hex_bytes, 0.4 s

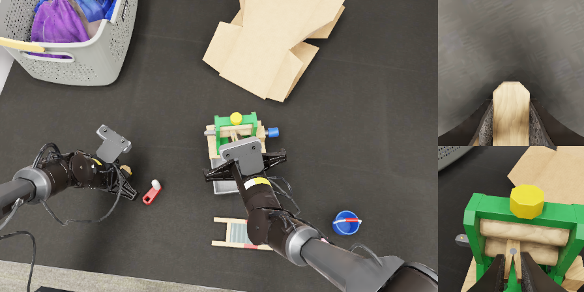R 34 737 297, -23 46 86, 97 0 26, 11. L -222 834 254, 18 95 25, 82 -1 -57, 25. Camera 854, 0 93 36, 100 0 0

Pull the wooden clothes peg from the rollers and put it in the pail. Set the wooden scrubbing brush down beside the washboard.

7B380675E80080A805FFF88883E6367F8810823D9E
